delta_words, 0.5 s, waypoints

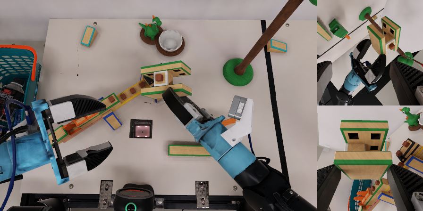R 37 455 151, -62 17 77, 44 89 15, 63. L -111 430 79, 83 39 41, -5 -66 75, 80. Camera 690, 0 96 28, 100 0 0

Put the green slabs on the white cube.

R right 1 up 24 near 13 tipnear 9 ccw 6 tipright 4 close 40 L left 1 up 5 near 6 tipaway 16 cw 7 tipleft 9 open 1
